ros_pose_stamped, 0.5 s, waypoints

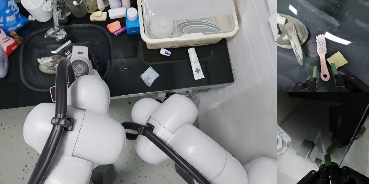R 437 -221 -205, 68 -62 -39, 50 0 87, 0. L 614 274 -28, 40 22 -89, 60 -80 8, 34. Camera 225 14 990, 20 -2 -98, -11 -99 0
right_pose: {position: {x: 0.4368, y: -0.2207, z: -0.2048}, orientation: {x: 0.693, y: 0.465, z: 0.135, w: 0.534}}
right_gripper: {position: 0.0000}
left_pose: {position: {x: 0.6139, y: 0.2739, z: -0.0281}, orientation: {x: -0.919, y: -0.318, z: -0.231, w: 0.038}}
left_gripper: {position: 0.0337}

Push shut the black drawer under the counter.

right_pose: {position: {x: 0.4616, y: -0.2208, z: -0.2072}, orientation: {x: 0.694, y: 0.465, z: 0.136, w: 0.533}}
right_gripper: {position: 0.0002}
left_pose: {position: {x: 0.6140, y: 0.2738, z: -0.0281}, orientation: {x: -0.919, y: -0.318, z: -0.230, w: 0.038}}
left_gripper: {position: 0.0338}
